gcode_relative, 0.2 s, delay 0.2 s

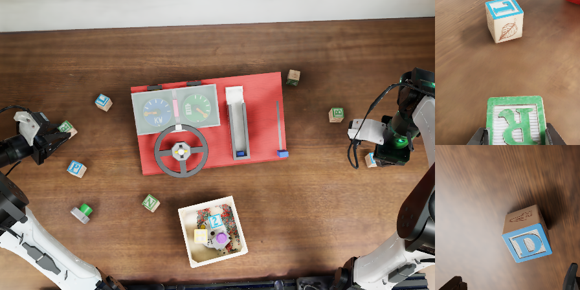R 305 -381 82, -10 -10 -99, 94 -32 -6, 54. L 415 416 33, 57 -68 -47, -76 -65 2, 30. Camera 34 36 895, 36 -2 -93, -4 -100 1

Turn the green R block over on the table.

T1 G91 G1 X3.0 Y-2.5 Z-1.0 A2.1 B-1.4 C7.3 S54.4
T2 G91 G1 X0.0 Y0.0 Z0.0 A0.0 B0.0 C0.0 S0.0
